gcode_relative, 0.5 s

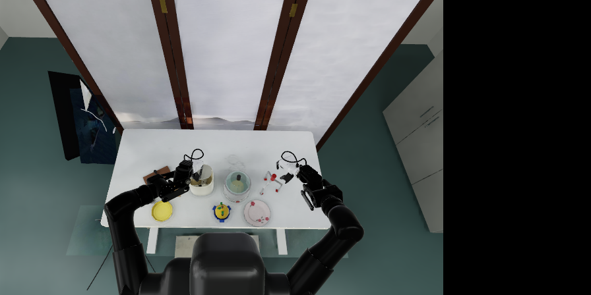R 486 -300 195, -10 49 -87, 98 20 0, 42, tips -53 122 179, -56 183 195, -58 128 143, -77 133 132, -96 140 122. L 475 81 179, -21 -31 -93, 97 -17 -17, 0, tips 39 126 196, 41 163 207, 43 126 150, 65 130 145, 85 133 139. Camera 22 -6 1269, 49 -1 -87, 0 -100 1

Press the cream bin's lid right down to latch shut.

T1 G91 G1 X0.0 Y0.0 Z0.0 A0.0 B0.0 C0.0 S47.2
T2 G91 G1 X-14.8 Y-2.8 Z-30.8
